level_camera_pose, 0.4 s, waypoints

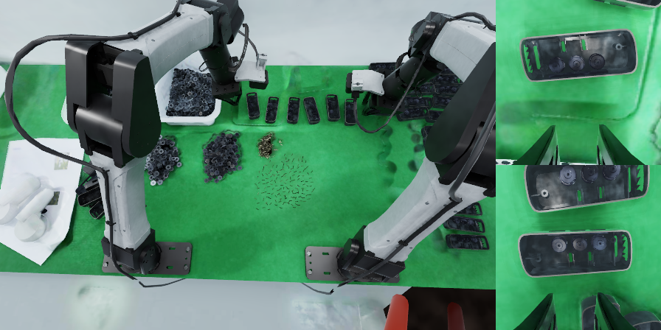R 294 557 368, -21 97 11, 15 -8 99, 27. L -52 551 404, 18 98 2, 4 1 -100, 28. Camera 604, -3 93 35, 100 3 0
R573639342479597511515492599027 L487638351518598502504501400028

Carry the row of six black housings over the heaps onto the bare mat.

R573640343480597510510492599026 L488640350518598500503499400027
